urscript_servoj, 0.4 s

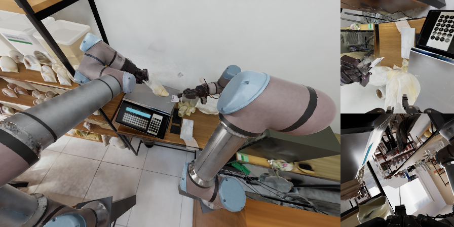R joints 59 -67 96 -43 -34 -140, 514 -199 356, -4 99 -13, -88 2 48, 1. L joints 63 -72 93 -133 -130 -18, 580 -31 408, -2 -71 -70, 27 67 -69, 2. Camera 78 -14 884, 51 -17 -84, -18 -98 9
servoj([1.0285, -1.1655, 1.6793, -0.7457, -0.5992, -2.4375]) # right
rq_move(251) # right
servoj([1.1032, -1.2629, 1.6224, -2.3300, -2.2641, -0.3175]) # left
rq_move(249) # left

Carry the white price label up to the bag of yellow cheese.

servoj([1.0898, -1.0957, 1.5358, -0.5716, -0.6079, -2.5159]) # right
rq_move(255) # right
servoj([1.1260, -1.2901, 1.7444, -2.5309, -2.3134, -0.5242]) # left
rq_move(254) # left
